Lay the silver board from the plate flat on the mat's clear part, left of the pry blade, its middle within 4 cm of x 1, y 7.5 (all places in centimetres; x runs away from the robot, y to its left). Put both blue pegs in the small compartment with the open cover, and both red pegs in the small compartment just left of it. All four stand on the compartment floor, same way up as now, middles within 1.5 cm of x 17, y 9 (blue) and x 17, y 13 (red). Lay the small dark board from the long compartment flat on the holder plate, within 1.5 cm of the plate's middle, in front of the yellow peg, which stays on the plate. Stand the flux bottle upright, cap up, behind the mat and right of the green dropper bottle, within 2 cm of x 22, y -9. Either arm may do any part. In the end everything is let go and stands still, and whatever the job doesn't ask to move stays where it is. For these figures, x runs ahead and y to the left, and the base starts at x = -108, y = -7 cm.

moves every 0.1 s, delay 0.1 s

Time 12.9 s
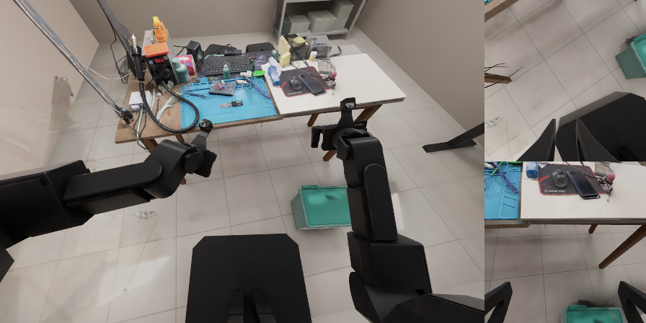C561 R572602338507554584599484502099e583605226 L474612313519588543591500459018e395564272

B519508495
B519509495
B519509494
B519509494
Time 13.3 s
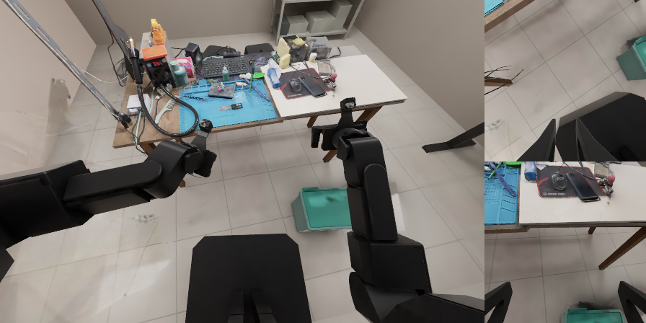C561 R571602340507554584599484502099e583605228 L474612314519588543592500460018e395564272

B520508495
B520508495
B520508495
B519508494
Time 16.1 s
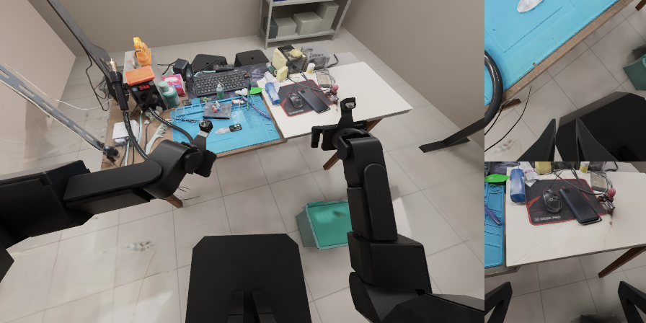C561 R570603338507554584599484501099e581606226 L472613313519588543591500459018e393565272

B519508494
B519508494
B519508495
B519509495
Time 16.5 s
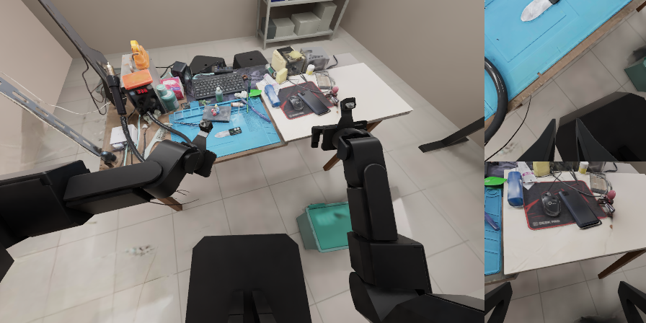C561 R574605340506554584599484503099e586607228 L477614314519588544592500461018e398566272

B519509495
B519509495
B519508495
B519508494
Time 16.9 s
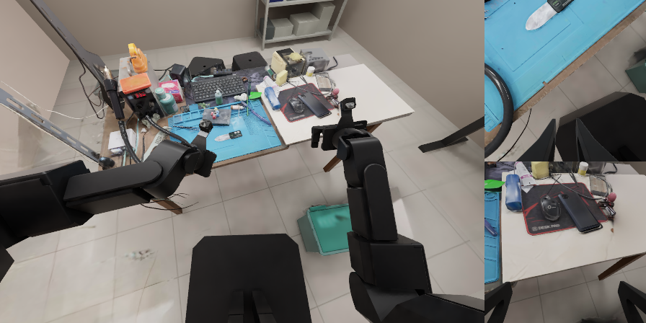C561 R573603340506554584599484503099e586606228 L476613313519588544592500461018e397565271

B519508494
B519508494
B519508495
B519509495
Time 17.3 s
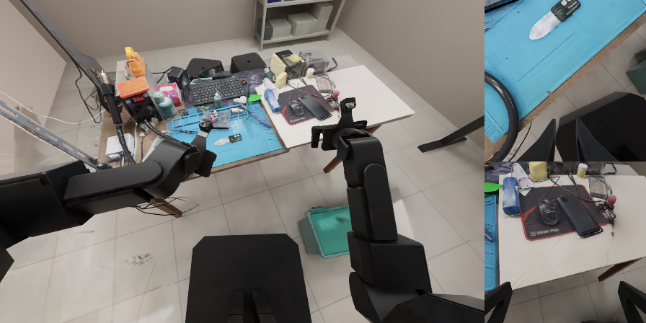C561 R571604339507554584599484502099e582606226 L474613313519588543592500460018e394565272

B519509495
B519509495
B519508494
B519508494
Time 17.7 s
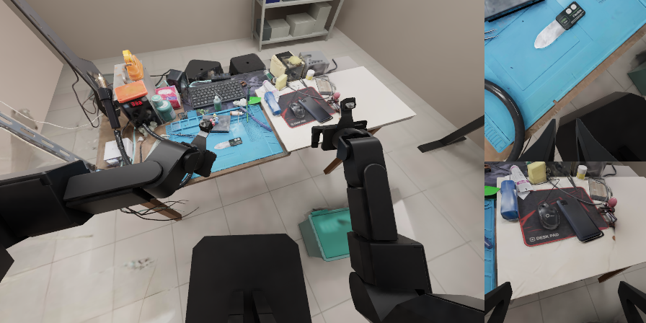C561 R572603340506554584599484503099e584606228 L475613313519588544592500461018e396565271

B519508494
B519508495
B519509495
B519509495
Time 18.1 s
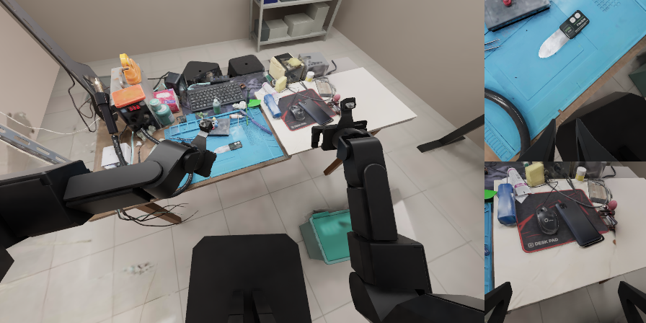C561 R570604340506554584599484502099e582606228 L473614315519588544592500460018e394566273

B519509495
B519508494
B519508494
B519508495
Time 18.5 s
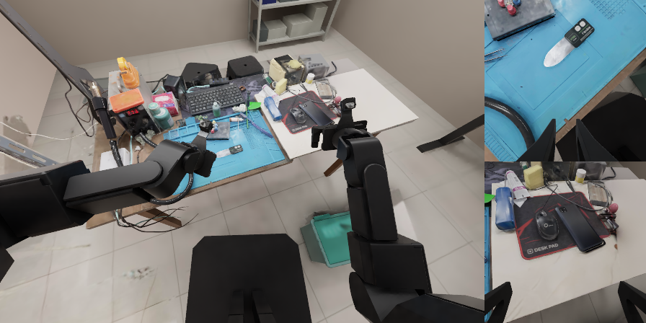C561 R571603341506554584599484503099e584606229 L474613314519588544592500461018e395565272

B519508495
B519509495
B519509495
B519509494
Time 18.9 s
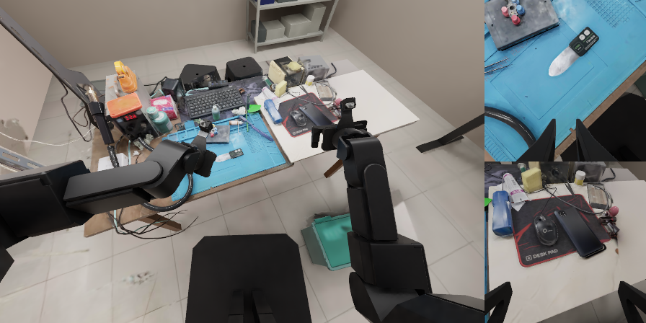C561 R569601337507554584599484502099e581603225 L472610312519588543592500460018e393562270

B519508494
B519508494
B519508495
B519508495
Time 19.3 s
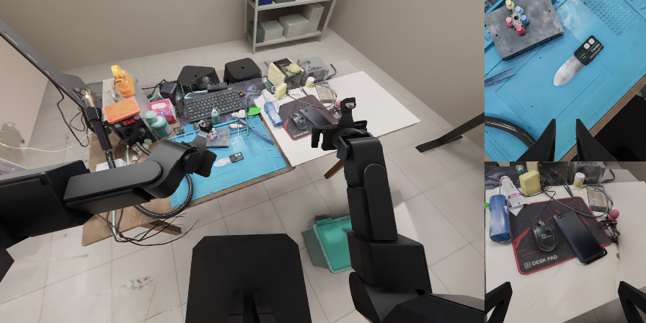C561 R571599337505554584599484504099e584601226 L474609310518588544592500461018e395560268

B518509495
B518509495
B518509495
B519508494
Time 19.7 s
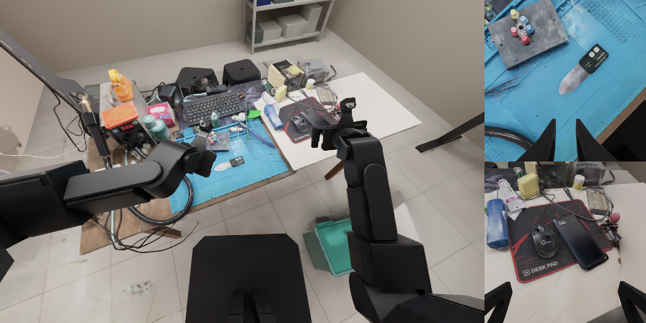C561 R571605340506554584599484503099e583607228 L473615314519588544592500461018e395566272

B519508494
B519508494
B519508495
B519509495
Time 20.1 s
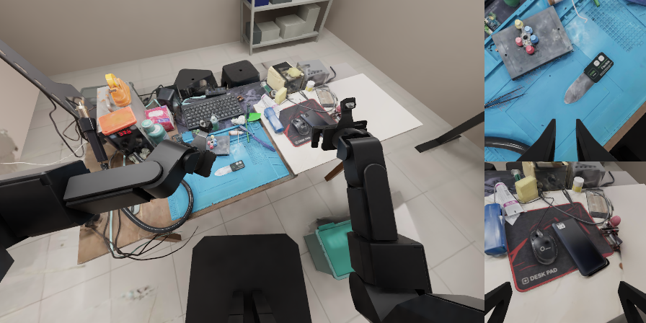C561 R569602341506554584599484503099e581605229 L472612315519588544592500460018e393564273

B519509495
B519509495
B519508494
B519508494
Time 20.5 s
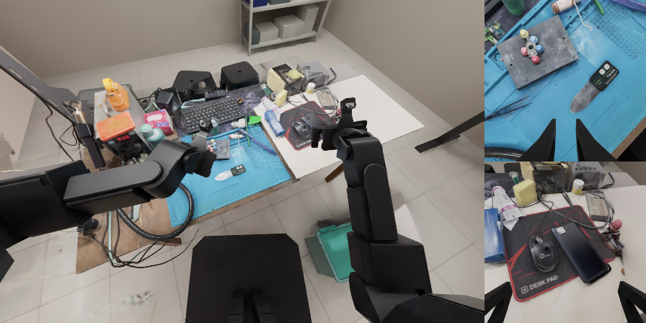C561 R572605341506554584599484503099e584608229 L474615315519588544592500460018e396567273

B519508494
B519508495
B519508495
B519508495
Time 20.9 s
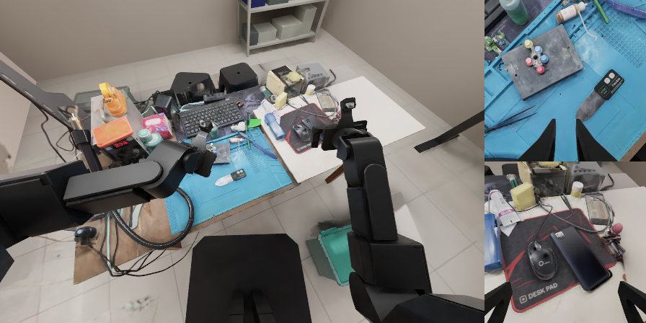C561 R572603340506554584599484503099e585605228 L475613313518588544592500461018e396564271

B519509495
B519509495
B519509494
B519508494
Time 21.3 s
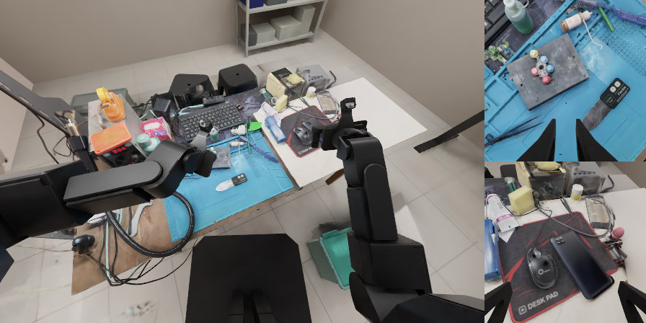C561 R570598338506554584599484503099e582600226 L473608312519588544592500460018e394559270

B519508494
B519508495
B514506496
B509505498
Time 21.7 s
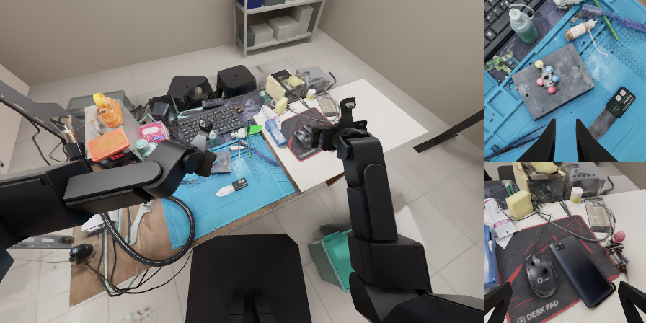C561 R574604338507554584599484502099e586606225 L476614312519588543592500460018e398565270

B505503499
hold
hold
hold
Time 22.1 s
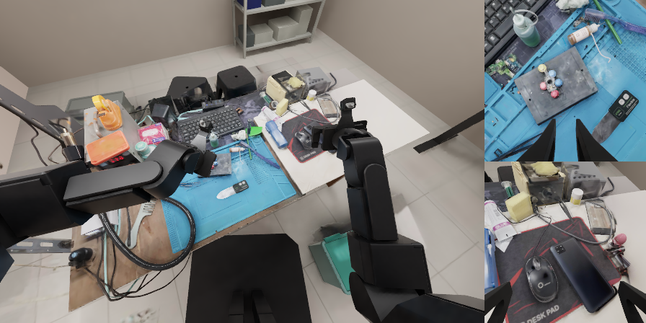C561 R572604339506554584599484503099e584606227 L475613313519588544592500460018e396565271

hold
L500505502497498501500
L499510503494495501500
L499516508490490502500
L499520510488488503500
L500519516488487504500
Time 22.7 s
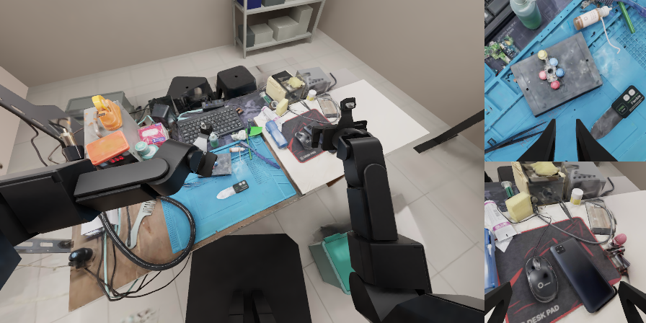C561 R572604339506554584599484503099e584606227 L474619312513593534595498468018e399567273

L498519516488486504500
L498520516488486504500
L497519513488487503500
L497512511493492502500
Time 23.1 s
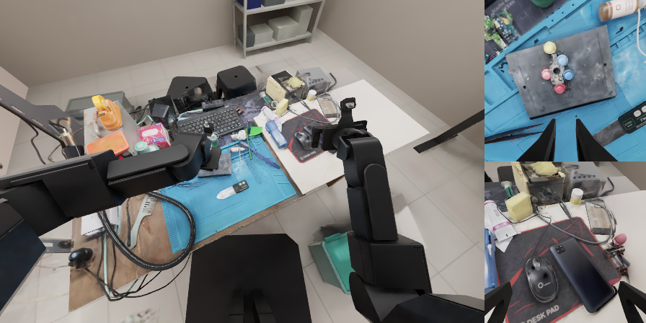C561 R572604339506554584599484503099e584606227 L473626315504598517599498485018e406569278

L498509510496494502500e508494512
L499509507496495502500e508493513
L499508509498497503500
L500510503497497501500
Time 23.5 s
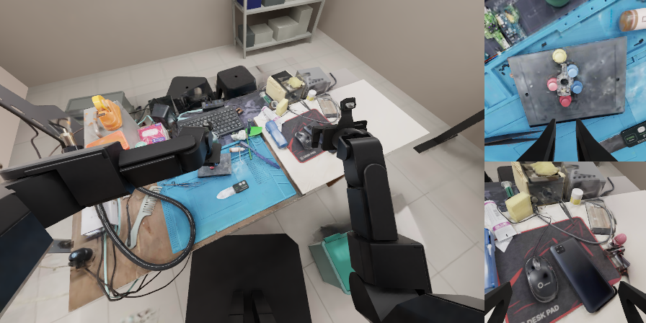C561 R572604339506554584599484503099e584606227 L473629319502599510600499494018e409568282

L500511500497498501500
L500511500e504500503
L501511500e503500503
L500511499
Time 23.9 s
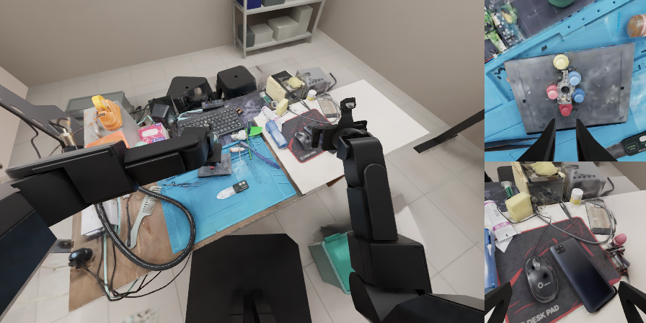C561 R572604339506554584599484503099e584606227 L473632319501600508600499497018e410568283

L500506501
L501504499
L502504498
L501504498
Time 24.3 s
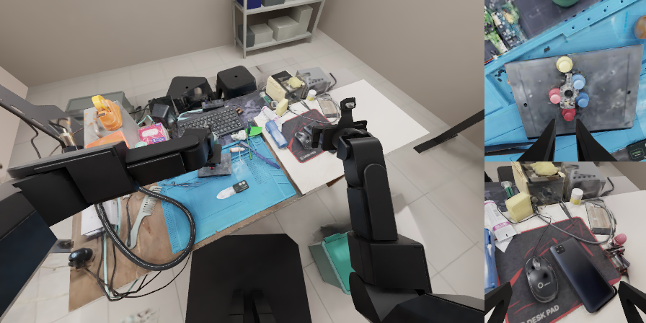C561 R572604339506554584599484503099e584606227 L472634320500600508600500497018e411568283

L501504498
L501503498
L501502498
hold
hold
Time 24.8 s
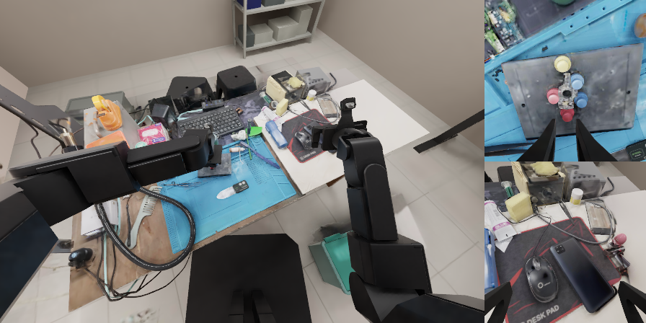C561 R572604339506554584599484503099e584606227 L472634319500600508600500497018e411568283

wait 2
L501503500
L501506501
L501507501
L500508500
L500506498
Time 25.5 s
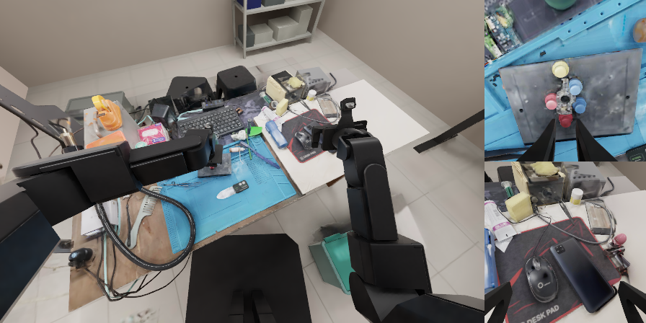C561 R572604339506554584599484503099e584606227 L473635320500600509600500497018e412569283

L500504498
L500502499
hold
hold
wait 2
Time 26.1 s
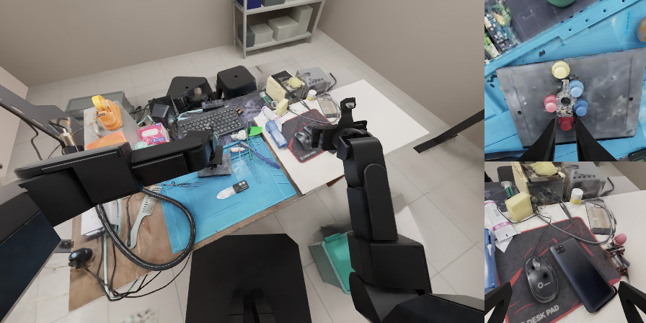C561 R572604339506554584599484503099e584606227 L473636320500600508600500497018e412569283

hold
hold
hold
L500500500500500500488
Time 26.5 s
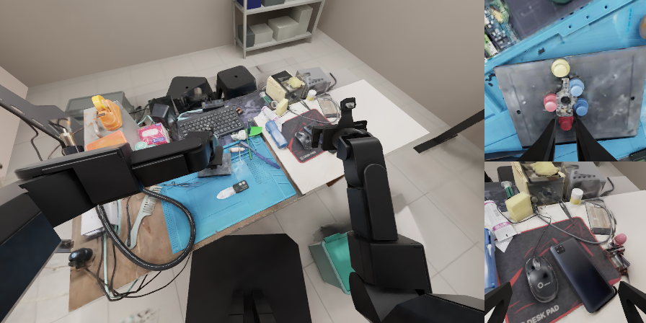C561 R572604339506554584599484503099e584606227 L473637320500600508600500497018e412569283

L500500499500500500488
L500500500500500500495
hold
hold
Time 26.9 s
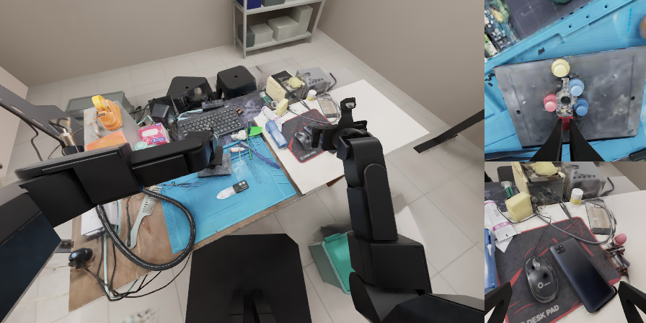C561 R572604339506554584599484503099e584606227 L473637319500600508600500497006e412569283

hold
L500496499500500500507
L499493498
L500484499
L500476501
L485477506503503499500
L467482508503504500500
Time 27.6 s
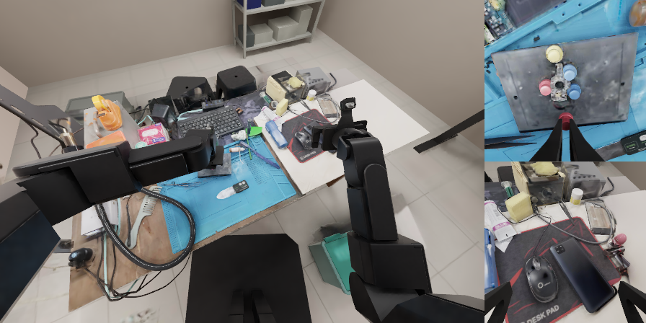C561 R572604339506554584599484503099e584606227 L474633318501600506600499496006e411568283

L466491504e472480493
L468493506502502501500e475482492
L469492510503505500500
L461496506502503501500
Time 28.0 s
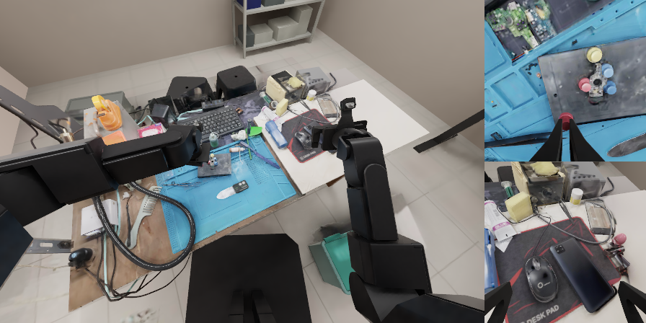C561 R572604339506554584599484503099e584606227 L463630319501600506600499491006e402562280

L455498505501501501500
L461497507501502500500
L462498507
L471500505501499501500
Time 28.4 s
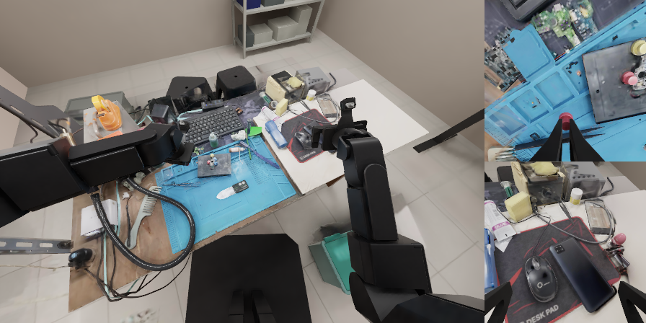C561 R572604339506554584599484503099e584606227 L449630319502600507599499485006e393556274

L479505504
L483510501500500501500
L483511500
L482509501
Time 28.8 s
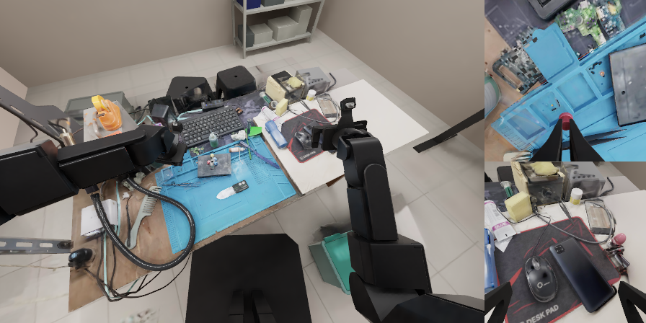C561 R572604339506554584599484503099e584606227 L444632320502600508599499483006e390555271

L486506501
L489506500
L492507500
L492508500
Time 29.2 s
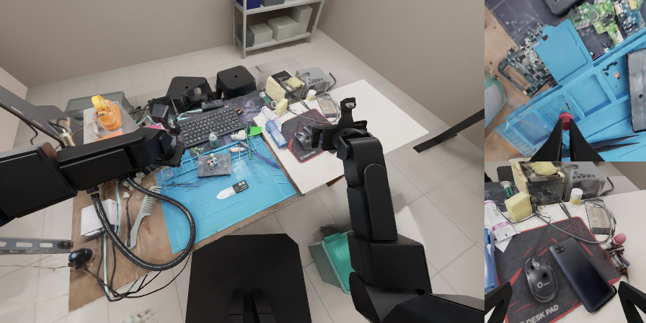C561 R572604339506554584599484503099e584606227 L441635320501600508599500484006e389555270

L493508500
L494507500
L495504500
L497502500
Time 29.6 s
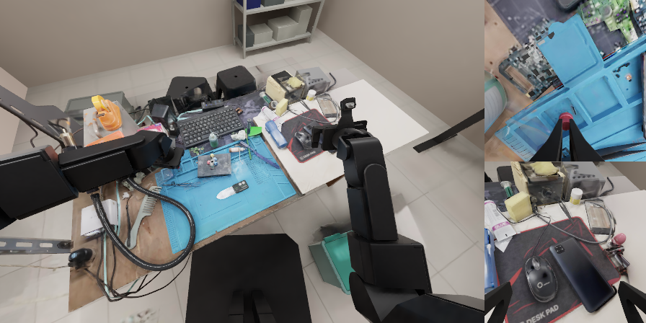C561 R572604339506554584599484503099e584606227 L440637320501600508599500484006e389556270

L497501501
L497501501
L498501501
L498500501
L498500501
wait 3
L500502500500501500500
L500505500
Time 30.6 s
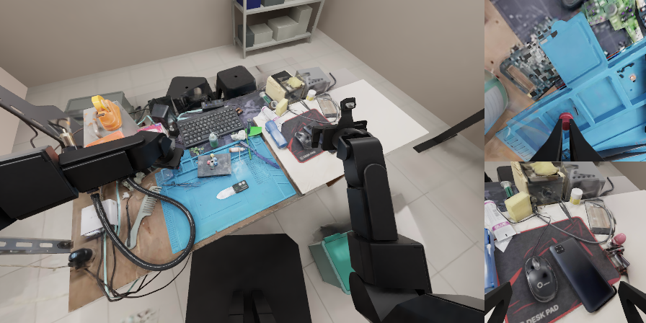C561 R572604339506554584599484503099e584606227 L439638320501600507599500484006e389556270

L499506501
L499507500
L501505501
L502504501
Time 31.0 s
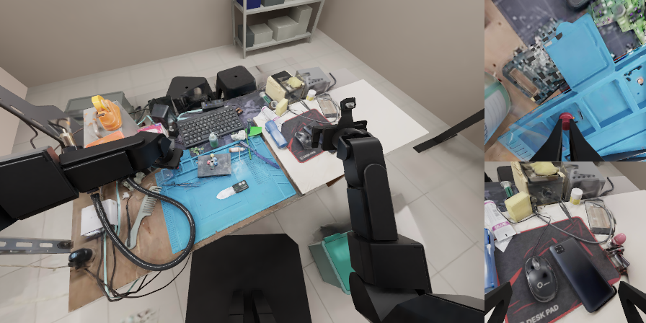C561 R572604339506554584599484503099e584606227 L438639320500600508599501484006e389556270

L503503500500501500514
L502502500500500500512
L503502499500500500507
L503502500
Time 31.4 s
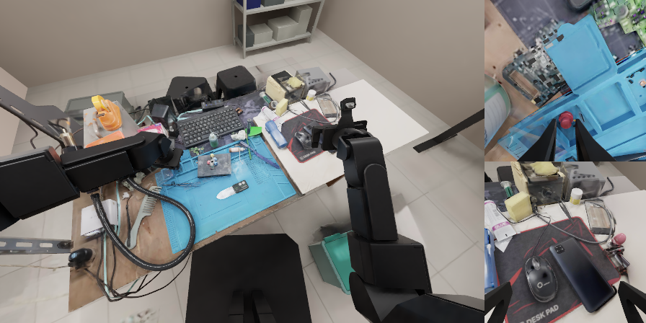C561 R572604339506554584599484503099e584606227 L438639321500600508599501484018e390557270

L504502499
L502502499
L499496500
L496490502
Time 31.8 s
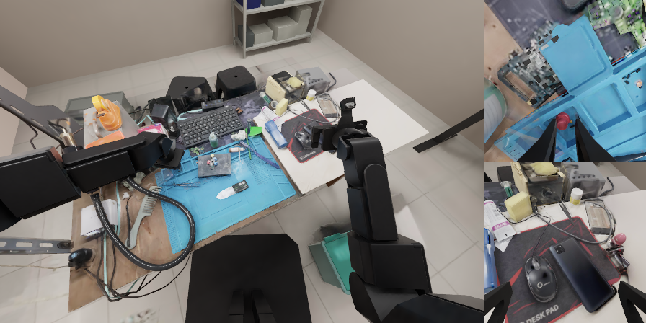C561 R572604339506554584599484503099e584606227 L439640320501600507599500484018e390557270

L502480503500505500500
L508471503500509500500
L518471508502515500500
L525480507502519500500
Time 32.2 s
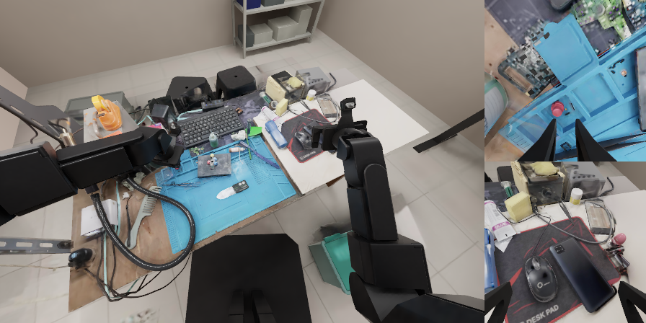C561 R572604339506554584599484503099e584606227 L441634321502600505597499477018e390555271

L527491501500520501500
L532493502500521501500
L532493504500521501500
L530494506501521501500
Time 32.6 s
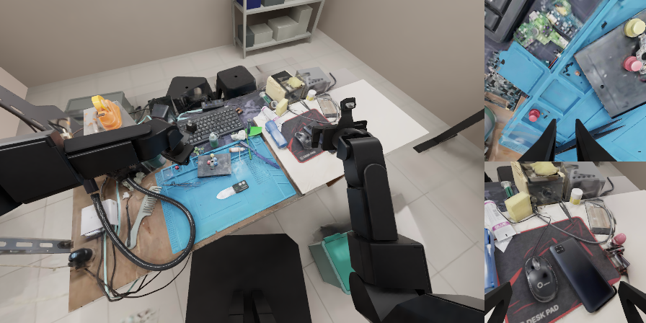C561 R572604339506554584599484503099e584606227 L451631321502600503588499452018e393552277

L526496506501520502510
L523498506500519502510
L522498507500520502513
L519498508501518502508e519489522
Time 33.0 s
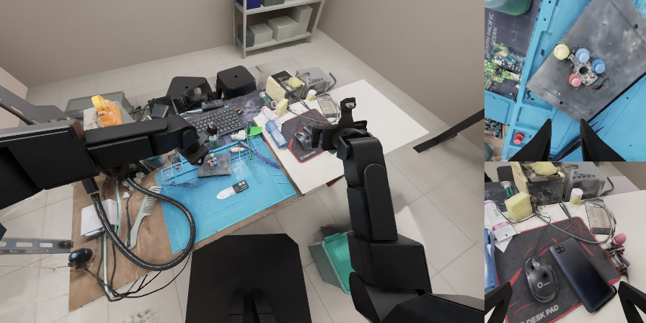C561 R572604339506554584599484503099e584606227 L465630321503600500567498426030e400551285

L512498508501511502500e514489517
L508500507501508503505
L508503504500507502505
L509504503500508501500
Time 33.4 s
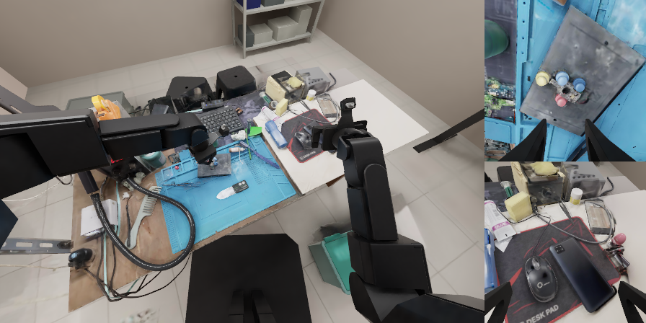C561 R572604339506554584599484503099e584606227 L469630323502600500557499418036e404550290

L505501506501505501500
L501502507502502502500
L500504506502502502500
L501505504e506496506
